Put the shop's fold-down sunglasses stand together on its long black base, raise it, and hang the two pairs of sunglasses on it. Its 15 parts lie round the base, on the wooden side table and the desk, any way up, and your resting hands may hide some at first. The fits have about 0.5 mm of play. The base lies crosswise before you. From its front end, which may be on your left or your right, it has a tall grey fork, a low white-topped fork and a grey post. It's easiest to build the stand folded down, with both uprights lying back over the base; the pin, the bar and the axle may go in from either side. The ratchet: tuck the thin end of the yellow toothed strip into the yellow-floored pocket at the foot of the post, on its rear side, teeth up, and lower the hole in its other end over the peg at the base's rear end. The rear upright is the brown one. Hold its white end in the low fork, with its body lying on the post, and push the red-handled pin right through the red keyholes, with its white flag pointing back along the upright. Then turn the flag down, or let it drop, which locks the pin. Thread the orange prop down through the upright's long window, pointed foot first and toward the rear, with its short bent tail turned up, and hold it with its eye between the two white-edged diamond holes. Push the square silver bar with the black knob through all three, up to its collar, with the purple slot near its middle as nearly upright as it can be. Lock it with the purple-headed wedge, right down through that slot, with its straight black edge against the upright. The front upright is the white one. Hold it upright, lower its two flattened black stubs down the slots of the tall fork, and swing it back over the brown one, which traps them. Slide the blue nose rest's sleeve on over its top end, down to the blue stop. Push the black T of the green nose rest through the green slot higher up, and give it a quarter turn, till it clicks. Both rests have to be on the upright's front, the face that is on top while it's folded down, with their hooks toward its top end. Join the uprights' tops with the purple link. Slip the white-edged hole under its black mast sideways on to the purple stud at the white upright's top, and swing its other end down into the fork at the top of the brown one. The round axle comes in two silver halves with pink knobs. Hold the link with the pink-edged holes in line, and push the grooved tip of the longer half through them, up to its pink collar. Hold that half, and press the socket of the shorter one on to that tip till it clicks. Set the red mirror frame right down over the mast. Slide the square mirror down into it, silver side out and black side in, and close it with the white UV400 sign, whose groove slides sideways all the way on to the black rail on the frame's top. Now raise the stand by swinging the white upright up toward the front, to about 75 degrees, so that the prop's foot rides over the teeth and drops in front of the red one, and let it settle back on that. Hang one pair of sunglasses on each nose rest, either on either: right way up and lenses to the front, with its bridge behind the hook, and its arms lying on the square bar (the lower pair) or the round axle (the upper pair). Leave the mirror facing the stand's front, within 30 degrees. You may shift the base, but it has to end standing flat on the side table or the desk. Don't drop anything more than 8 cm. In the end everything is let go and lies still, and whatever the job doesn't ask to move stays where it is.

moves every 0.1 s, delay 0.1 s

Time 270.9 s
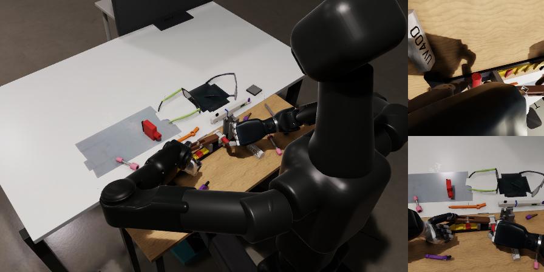C548 R523752473451585519427472437023e627716487 L488746461530525592478596481023e453696374

R500481487486505496500
R497481487484504496500
R493472492484502497500
R491466495484501497500
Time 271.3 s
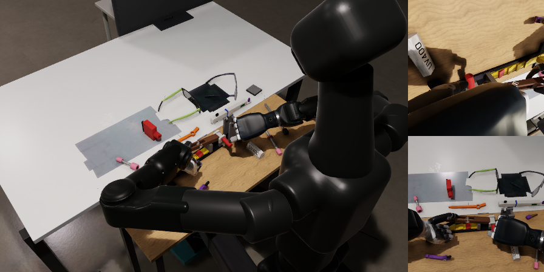C548 R524746468458591500421464450023e626713489 L488746461530525592478596481023e453696374

R488453504485500499500
R486446509486499502500
R488442518488501506500
R492443521488502508500
